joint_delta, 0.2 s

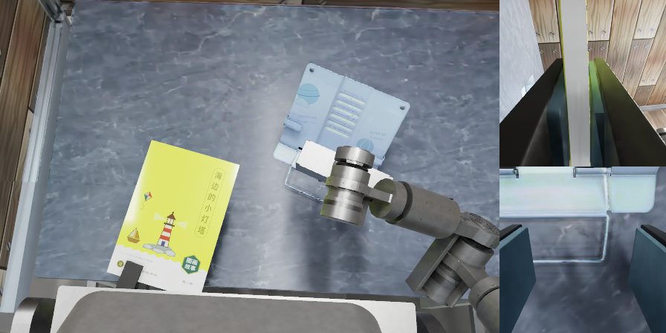R joints 135 -99 22 95 29 -119 -80, 340 -164 102, 20 -9 -98, -39 -92 0, 46. L joints -24 -95 130 -97 7 -57 -55, 146 196 134, 95 -28 13, -14 1 99, 7. Camera 62 -11 957, 33 2 -94, 5 -100 0

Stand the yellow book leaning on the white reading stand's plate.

R500500500500500500500499 L377490542614491394559493
